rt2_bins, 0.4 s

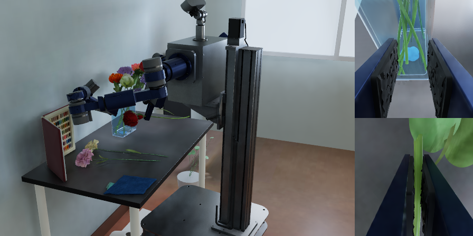R 345 33 143, 25 21 -95, 87 -48 12, 4. L 508 113 161, 15 -82 -55, -99 -12 -8, 21. Base. Camera -801 1591 844, 49 -80 -34, -85 -52 0

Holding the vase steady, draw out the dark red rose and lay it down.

0 133 123 111 124 136 121 252 124 127 137 131 124 133 192 128 128 128
